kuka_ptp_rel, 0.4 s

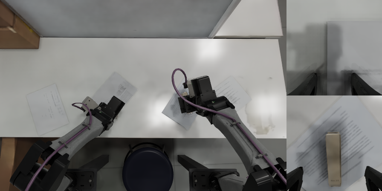R joints 17 98 61 -37 0 2, 339 -207 80, 26 7 -96, 25 -97 -1, 75. L joints -34 108 53 -33 -28 -85, 293 209 16, 29 37 -88, 78 -62 0, 40. Camera 203 -3 871, 19 0 -98, 0 -100 0

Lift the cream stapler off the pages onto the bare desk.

R: PTP_REL {A1 0.03, A2 0.23, A3 -0.29, A4 0.05, A5 0.15, A6 -0.12}
R: GRIP(74.6)
L: PTP_REL {A1 0.04, A2 -0.07, A3 -0.11, A4 0.03, A5 0.02, A6 0.04}
L: GRIP(40.4)
